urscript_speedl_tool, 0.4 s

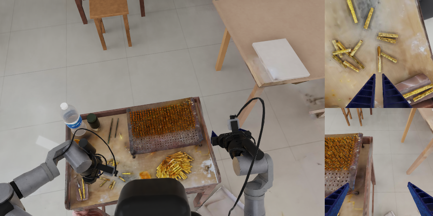R 260 1054 467, -16 60 78, 98 1 19, 103. L -313 1190 302, 13 99 -3, -23 1 -97, 14. Camera 1248, -1 88 48, 100 2 0

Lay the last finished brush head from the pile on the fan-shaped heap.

speedl(in_tool([0.000, 0.000, 0.000, 0.00, 0.00, 0.00]), a=5) # right
rq_move(0) # right
speedl(in_tool([-0.003, 0.003, 0.001, 0.00, 0.00, 0.00]), a=5) # left
rq_move(221) # left
